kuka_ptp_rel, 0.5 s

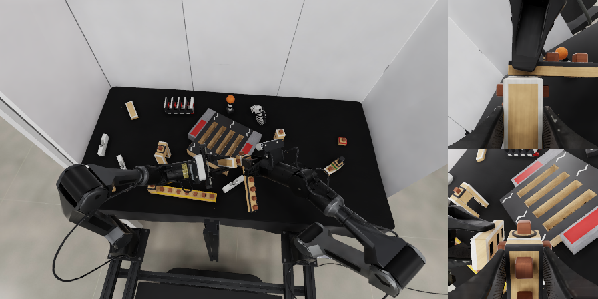R joints 36 55 -36 19 23 3, 218 -105 200, 56 59 -58, 48 -80 -36, 31. L joints -42 89 -31 41 -55 17, 219 -33 179, 29 -95 -10, -78 -17 -60, 31. Camera -158 -24 922, 50 0 -87, 3 -100 2

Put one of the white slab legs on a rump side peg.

R: GRIP(0.0)
L: PTP_REL {A1 -0.44, A2 0.48, A3 -0.53, A4 -0.48, A5 0.22, A6 0.23}
L: GRIP(0.0)
